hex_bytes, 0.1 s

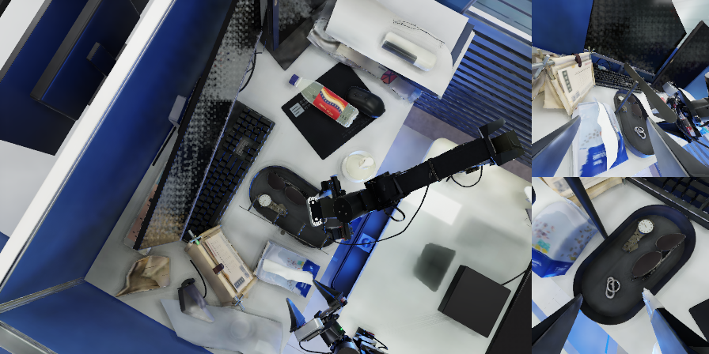R 170 1158 12, -49 85 -18, -18 10 98, 83. L 104 1096 -193, -61 12 79, 68 -43 59, 88. Camera 1252, 1 100 10, 100 -1 0

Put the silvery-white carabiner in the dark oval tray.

8067FF800800800800001800800800800800800000
